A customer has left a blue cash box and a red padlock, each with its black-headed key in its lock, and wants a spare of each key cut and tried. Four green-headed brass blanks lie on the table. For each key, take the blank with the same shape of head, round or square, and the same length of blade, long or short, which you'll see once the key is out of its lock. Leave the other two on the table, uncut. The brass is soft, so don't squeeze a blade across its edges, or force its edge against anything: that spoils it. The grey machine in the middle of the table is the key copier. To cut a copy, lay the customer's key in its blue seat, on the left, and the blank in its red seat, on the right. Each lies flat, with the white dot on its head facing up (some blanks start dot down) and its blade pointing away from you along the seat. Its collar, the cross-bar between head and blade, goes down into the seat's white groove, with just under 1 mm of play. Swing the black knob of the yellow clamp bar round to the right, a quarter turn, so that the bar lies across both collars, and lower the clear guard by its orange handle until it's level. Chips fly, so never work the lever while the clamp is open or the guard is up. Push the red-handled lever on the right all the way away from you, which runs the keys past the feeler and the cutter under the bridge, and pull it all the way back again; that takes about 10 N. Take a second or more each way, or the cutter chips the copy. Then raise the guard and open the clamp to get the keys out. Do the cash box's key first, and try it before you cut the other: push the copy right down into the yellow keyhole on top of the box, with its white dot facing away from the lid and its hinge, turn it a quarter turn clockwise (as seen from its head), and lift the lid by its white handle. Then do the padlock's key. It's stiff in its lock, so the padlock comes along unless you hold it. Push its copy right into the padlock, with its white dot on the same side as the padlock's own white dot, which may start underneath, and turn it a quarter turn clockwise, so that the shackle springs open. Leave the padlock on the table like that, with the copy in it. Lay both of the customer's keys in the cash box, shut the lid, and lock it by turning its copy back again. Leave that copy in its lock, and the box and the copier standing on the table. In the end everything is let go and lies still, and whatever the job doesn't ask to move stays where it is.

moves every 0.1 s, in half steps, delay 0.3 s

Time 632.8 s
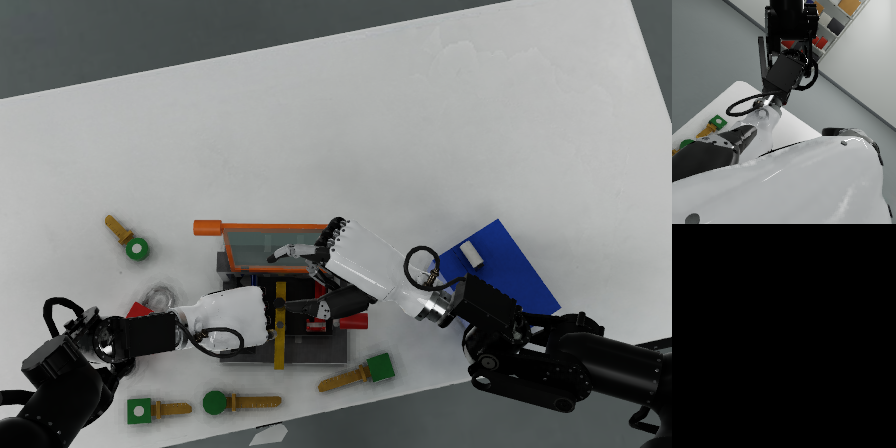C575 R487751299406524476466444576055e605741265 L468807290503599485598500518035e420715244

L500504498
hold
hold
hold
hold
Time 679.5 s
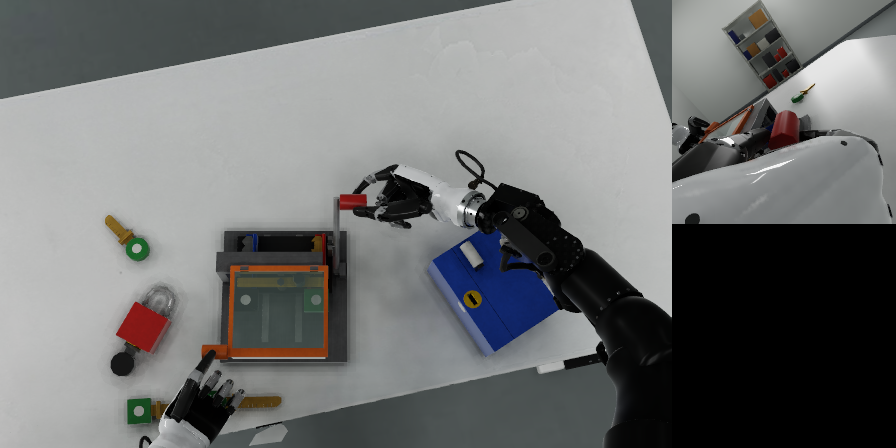C575 R509797338401505486492556582023e589736278 L459798283525473593505596527020e408733201

hold
hold
R501496496
R501490490502502498490
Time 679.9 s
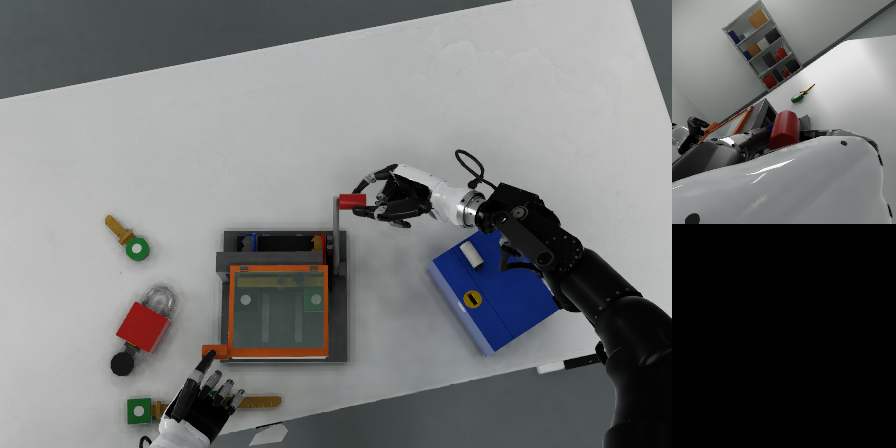C575 R509797338401505486492556582023e589735278 L459798283525473593505596527020e408733201

R500482482
R501478478
R500476470502500500490
R499472462
R498470453504498502490
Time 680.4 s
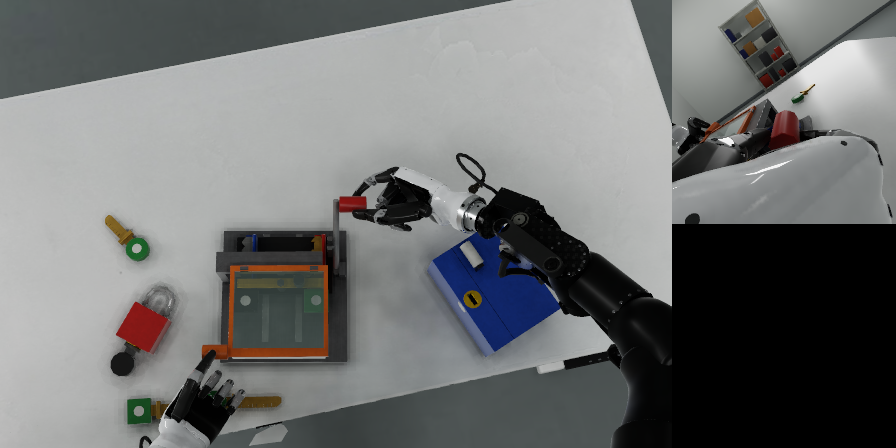C575 R509795336401507488494555583023e594734277 L459798283525473593505596527020e408733201

R496474451
R497478449504498502490
R497482447
R495488445502496502490
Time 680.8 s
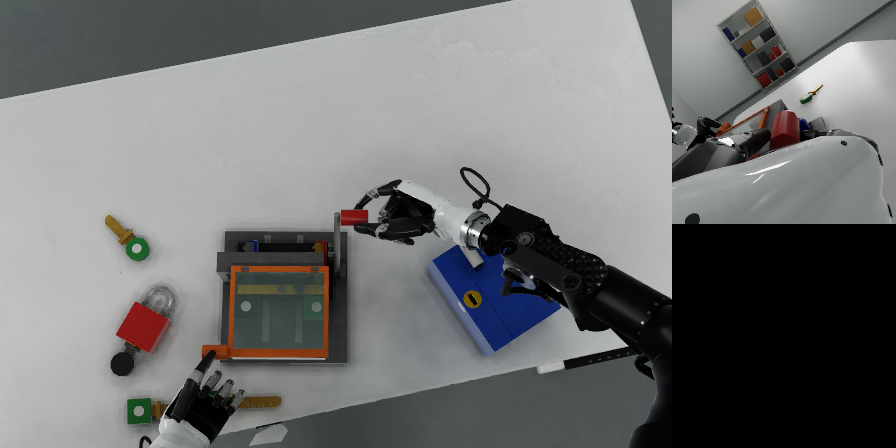C575 R510790329401508489495553584023e601731275 L459798283525473593505596527020e408733201

R495492445504496501490
R495498445
R496502439502496502490
R494508437
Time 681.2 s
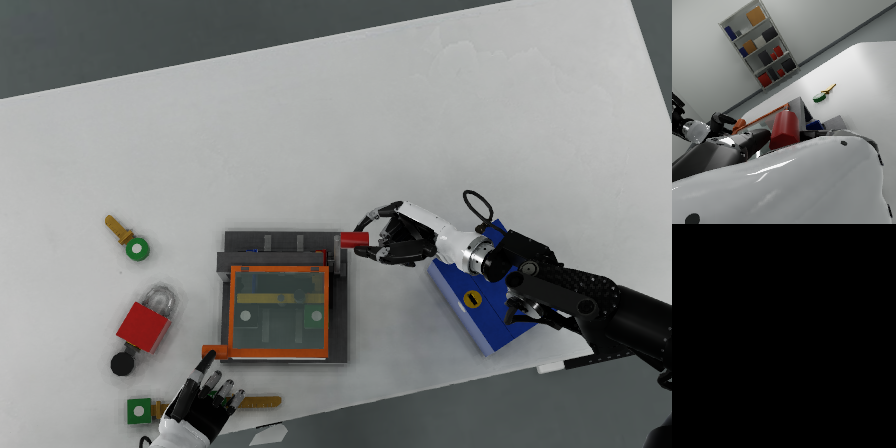C575 R510787320401508490495551586023e607729272 L459798283525473593505596527020e408733201

R494512437500496502490
R494518439502498500490
R494524441
R494532437498496502490
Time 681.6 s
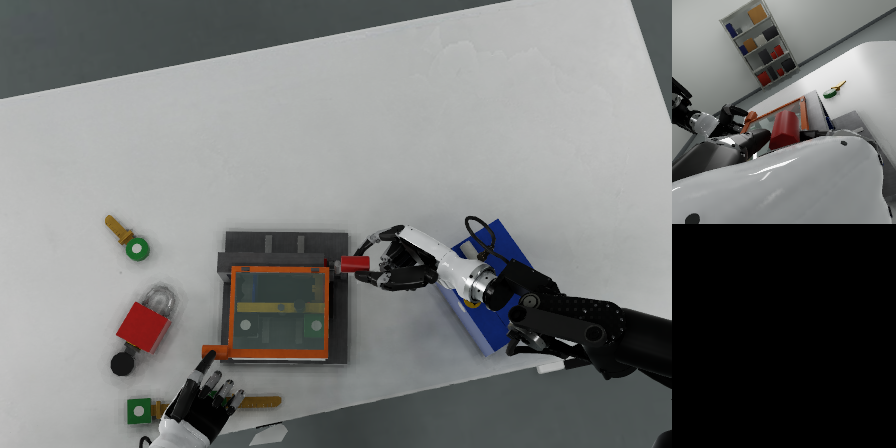C575 R510787311401508490495548588023e611730269 L459798283525473593505596527020e408733201

R492538434498494500490
R494546437496494498490
R494540453
R500500500
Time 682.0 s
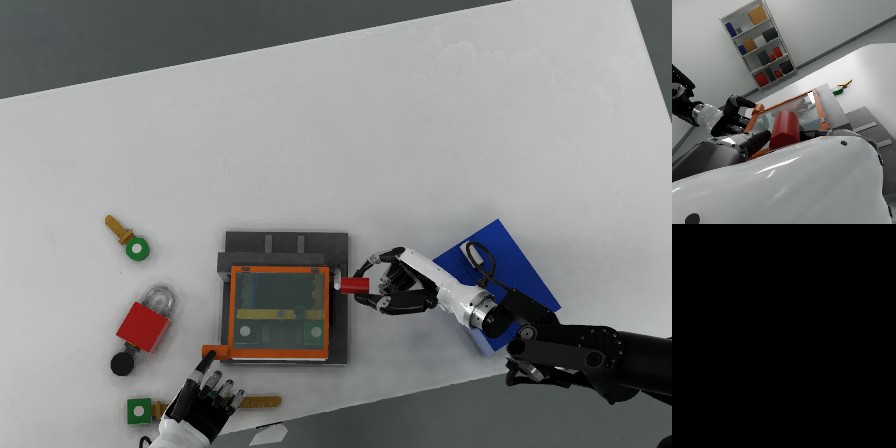C575 R509790303401507491495544590023e612732266 L459798283525473593505596527020e408733201

R500500500500500500490
R501480522508502503490
R499496504
R500498502
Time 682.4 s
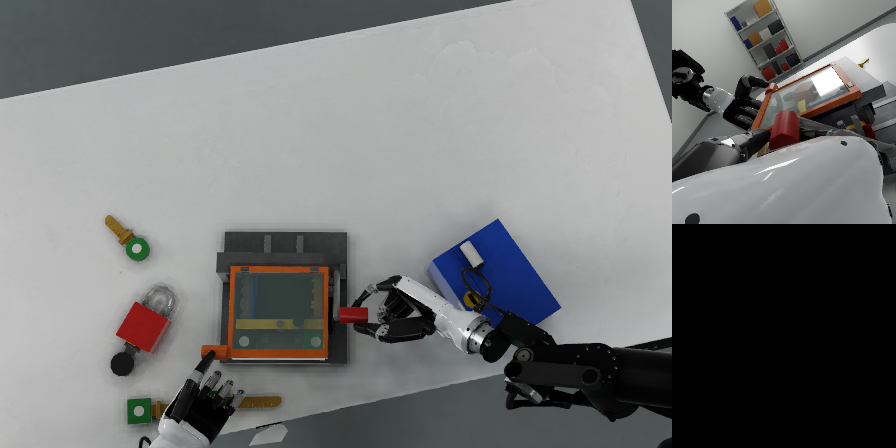C575 R509794297401508488493546589022e612734265 L459798283525473593505596527020e408733201

hold
hold
hold
hold
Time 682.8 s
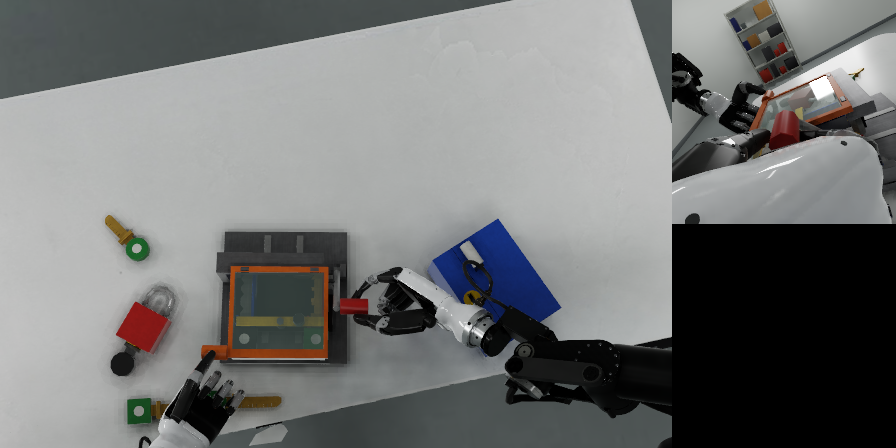C575 R509793299401508489493544589022e612734265 L459798283525473593505596527020e408733201

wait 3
R500500500
R499504496
R499510490498500500490
R500514484
R498518482
R499522480
R500520484
R499514490
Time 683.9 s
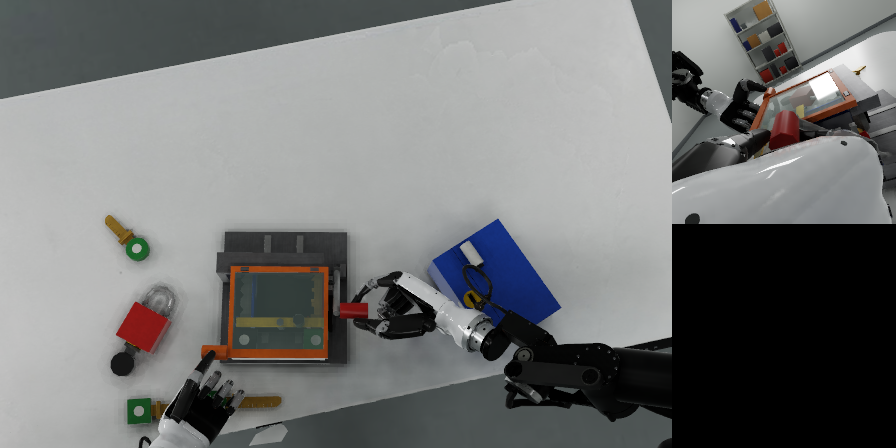C575 R509795296401507489493545589022e612735264 L459798283525473593505596527020e408733201

R499508496
hold
hold
hold
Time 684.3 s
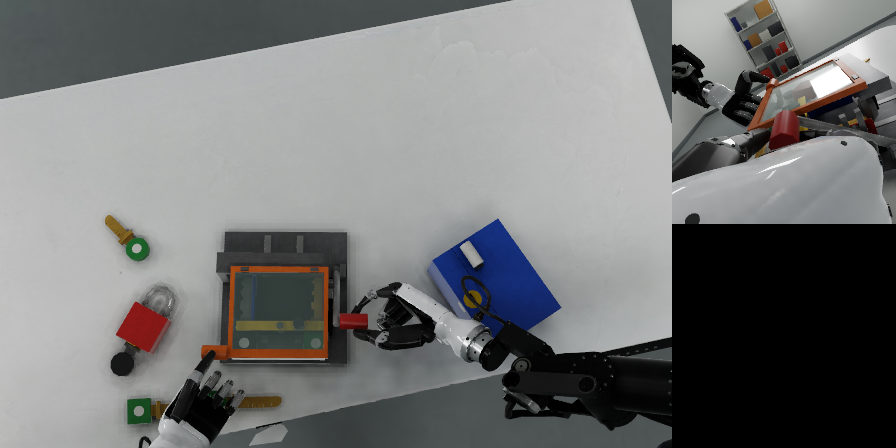C575 R509797294401507489493545589022e611737263 L459798283525473593505596527020e408733201

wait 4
R500504500502500498535
R500504500502500498535
R498502498500500500524
R495496495500498502507
R496498498
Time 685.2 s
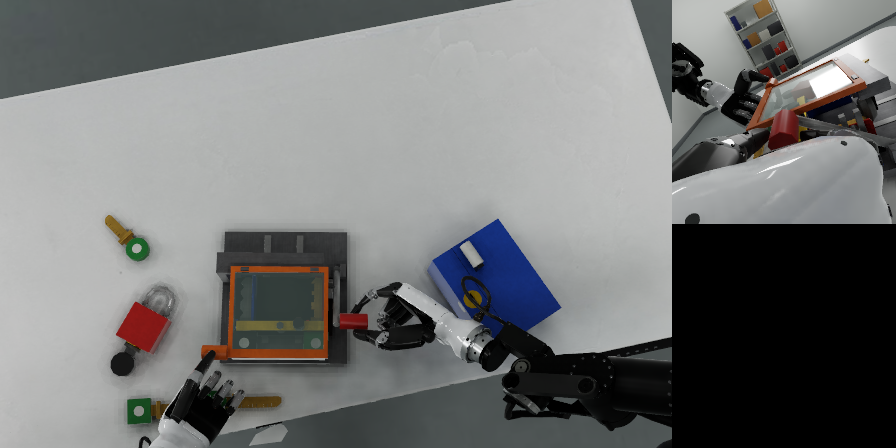C575 R510798295401509490495544590044e611737263 L459798283525473593505596527020e408733201

R498498500
hold
R514496502 L500490502
R532496502 L500480502500498500490
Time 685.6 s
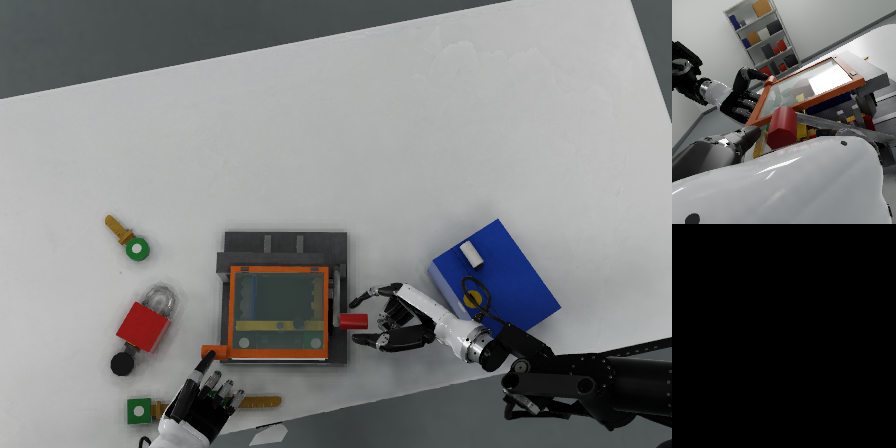C575 R509798294401508489494544589047e611737263 L459798283525473593505596527020e408733201

R540498505 L499466504
R540500505 L499460506
R524500505 L498450514502500500490
R510502503 L500442518
L498438528504500501490
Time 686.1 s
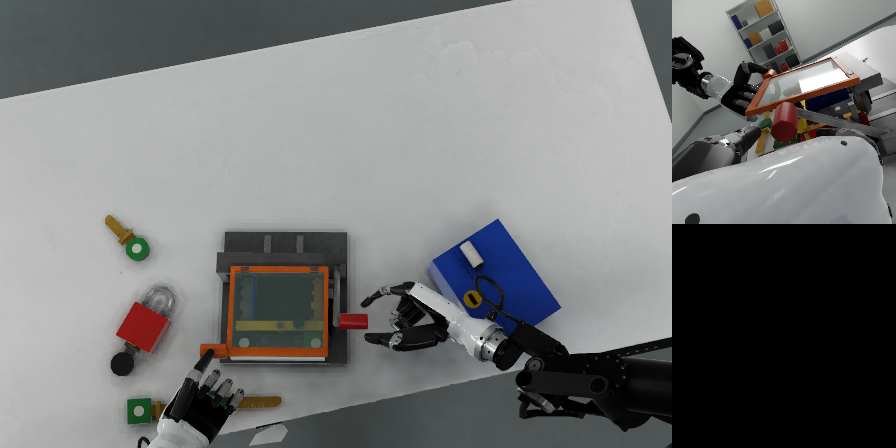C575 R514797294401508488493544590047e614735262 L459794283524473593505596526020e406731201

L500438534
L499440542
L500440550506500501490
L499448556506500501490
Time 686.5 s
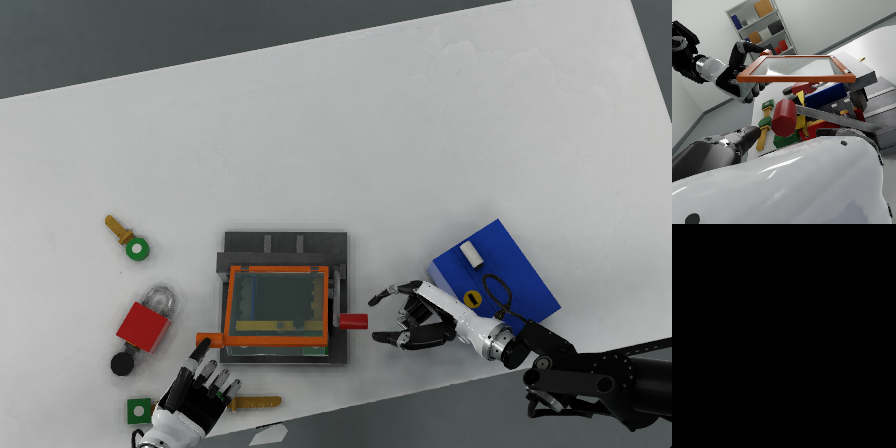C575 R516797295401508488493544590047e615733262 L459785286524474593504597526020e403726201

L499456556
L498464560
L500470564504498501490
L499478566
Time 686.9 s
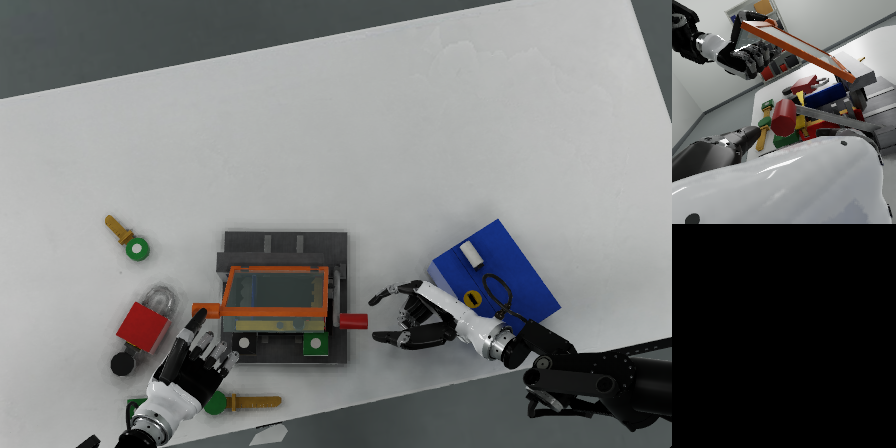C575 R516797295401508489493544590047e615733262 L459774295524472593505596528020e402723205

L499484566
L500492564
L498498560504500501490
L500502548
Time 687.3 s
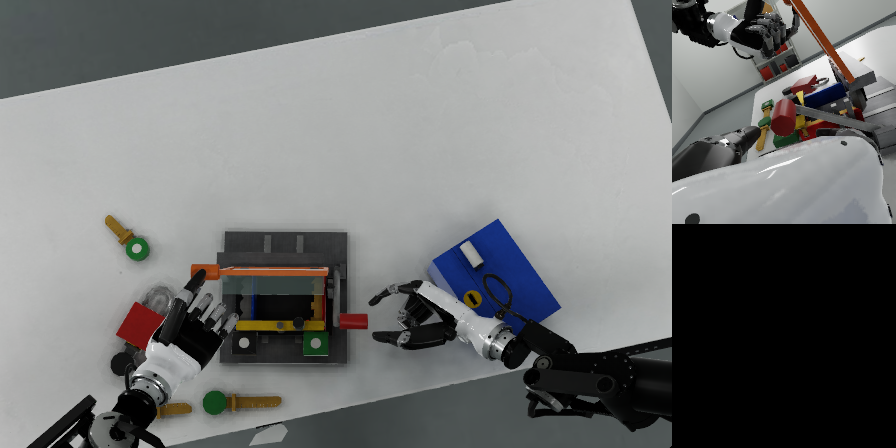C575 R516797295401508489493544590047e615733262 L459769307524470592505595529020e404724212

L499502536
L499502520
L499500508
L499498504
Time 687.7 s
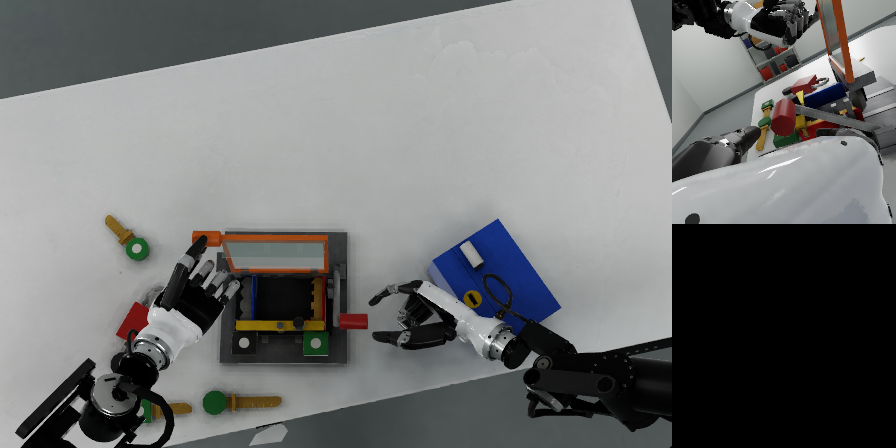C575 R516797295401508489493544590047e615733262 L459769318524469592505595531020e407726218

L498498504
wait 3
L500500502500500500532
L500500502500500500532
L500498502500500500521
L502498500500500500505
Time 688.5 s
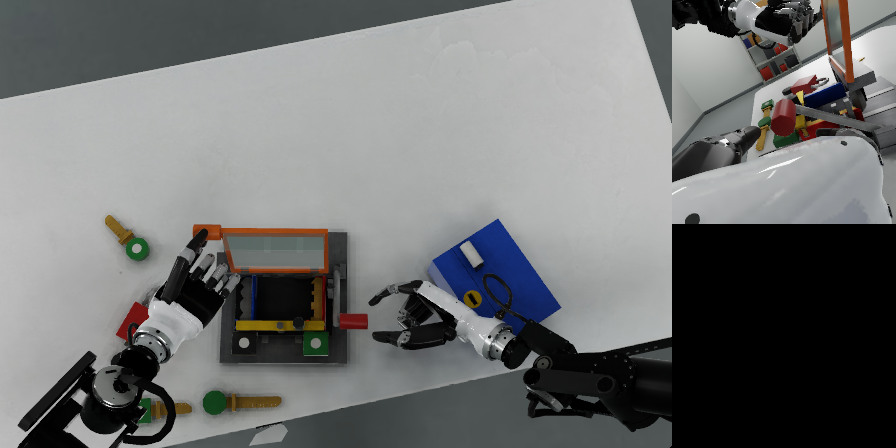C575 R516797295401508489493544590047e615733262 L459769319524469592505595531021e407726220

L502498498
L504498499
hold
L497506477
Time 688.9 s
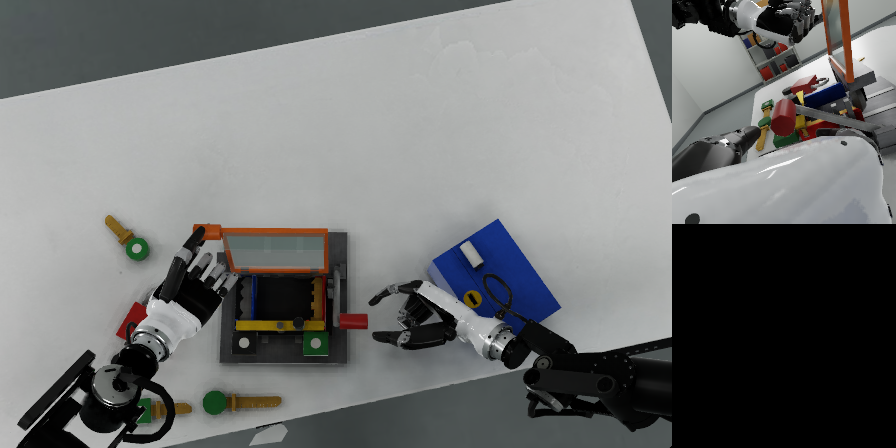C575 R516797295401508489493544590047e615733262 L458769320524469592504595531040e407726220

L494514457498500498500
L507524442485494474500
L526526439474486452500
L544528441469486444500
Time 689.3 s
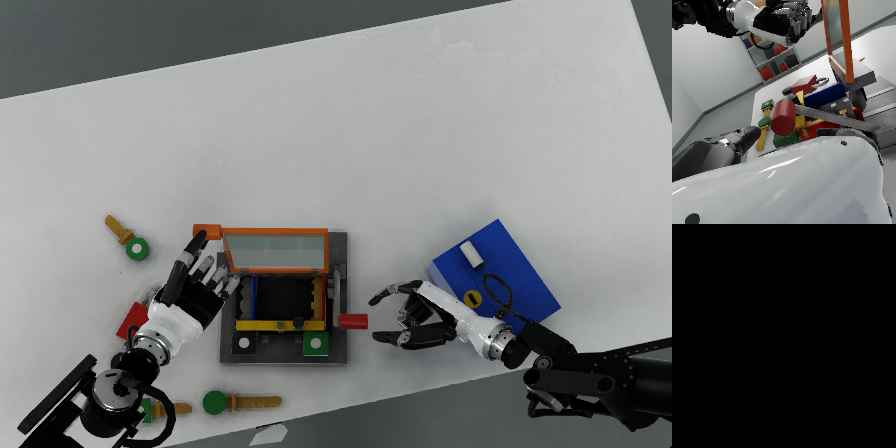C575 R516797295401508489493544590047e615733262 L459769317524469592505595531040e407726218

L547532446468484439500
L553536448468484437500
L555542449466484437500
L553544450466484437500
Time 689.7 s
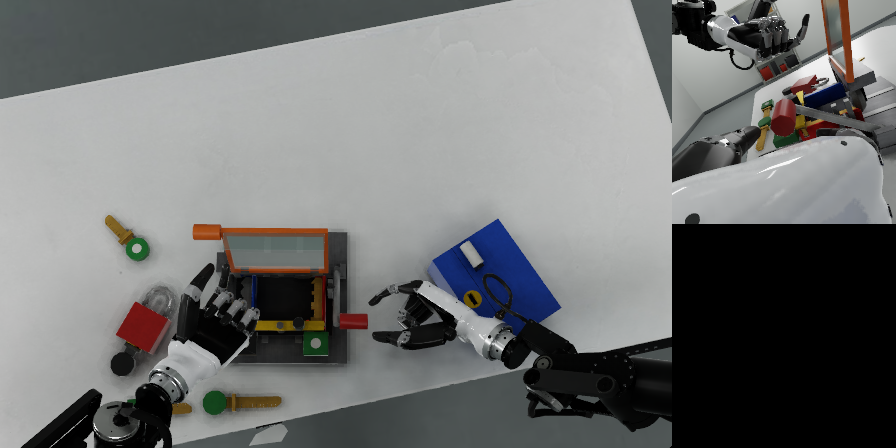C575 R516797295401508489493544590047e615733262 L464773306506481598535592516040e407729211

L553544450468484437500
L551546450468484437500
L551548448466482437500
L551548450466482437500
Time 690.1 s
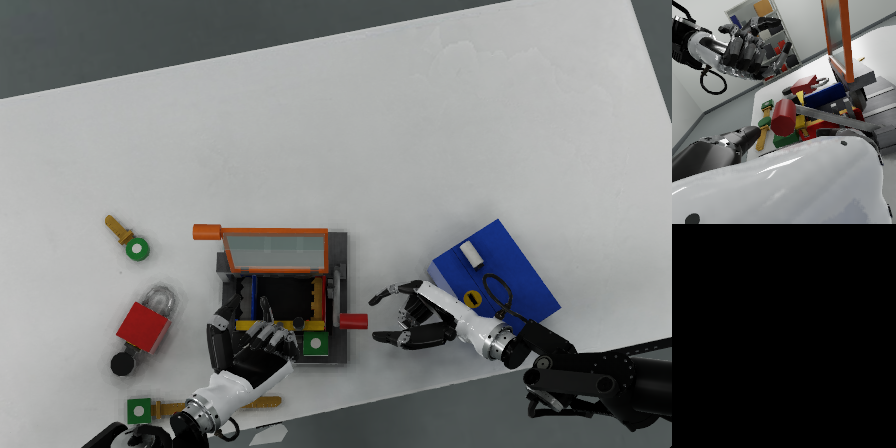C575 R516797295401508489493544590047e615733262 L474781297490506599572569503040e411737204

L551546448466482437500
L545546467471486446500
L539548483474488454500
L521536513485492474500
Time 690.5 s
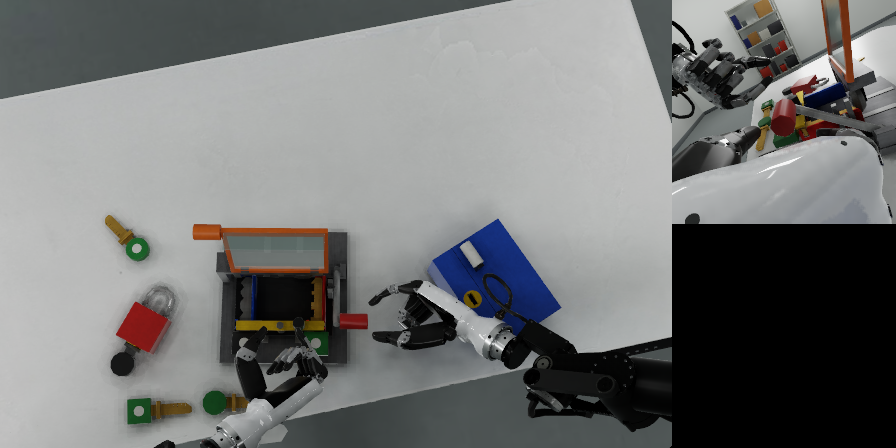C575 R516797295401508489493544590047e615733262 L484789288487535593595530502040e418744198

L508528529497498492500
L501510524
L503500508
hold
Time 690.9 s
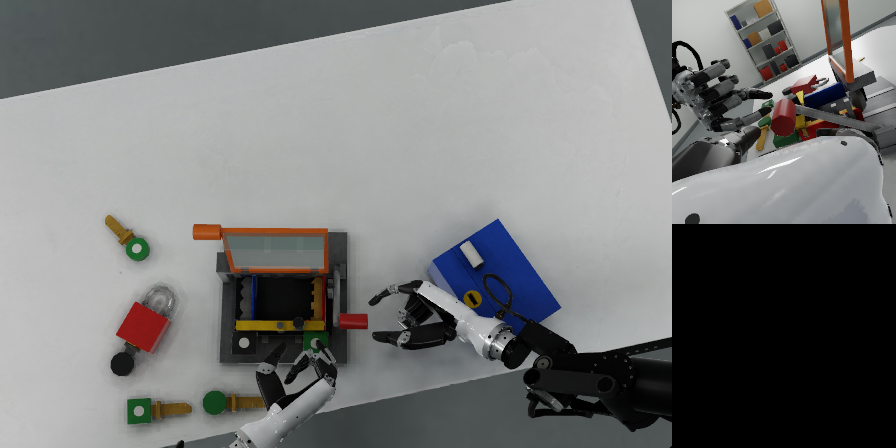C575 R516797295401508489493544590047e615733262 L489798286492551586600505506040e424749196

hold
L503504510500500500496
L499510520
L499510524
L501510522
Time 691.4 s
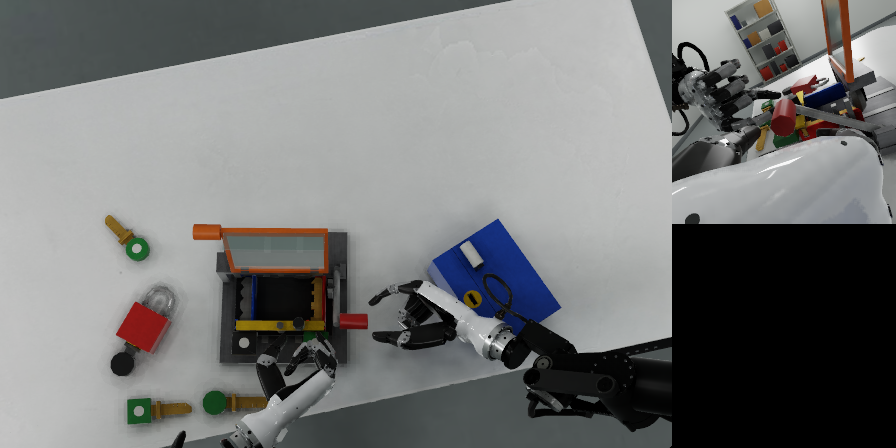C575 R516797295401508489493544590047e615733262 L489799288492550586600505506040e426750198

L502508518
L500506516
L499504510
L499500504
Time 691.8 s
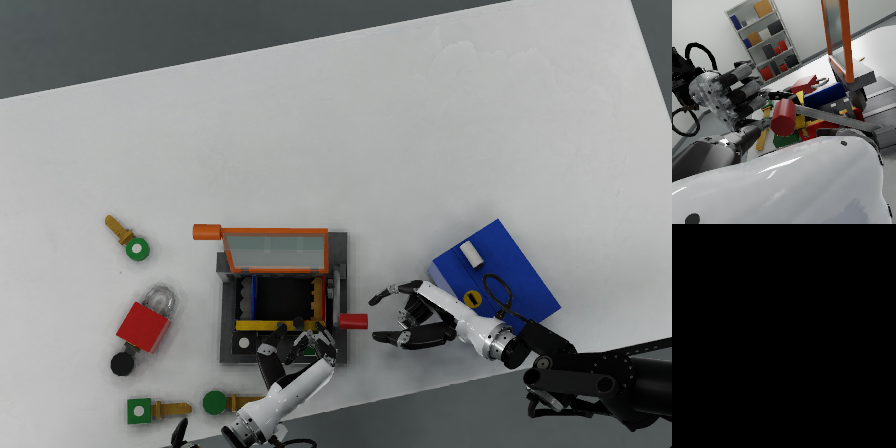C575 R516797295401508489493544590047e615733262 L489801293492550586600505506040e428751202

hold
hold
L502500500500500500461
L502500500500500500461
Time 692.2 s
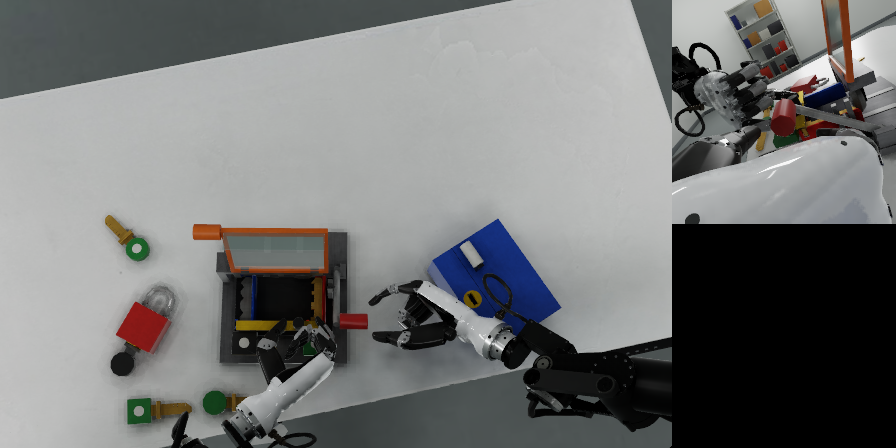C575 R516797295401508489493544590047e615733262 L489802294492550586600505506040e428752203

L500500500500500500490
L500500500500500500490
L500500500500500500490
hold
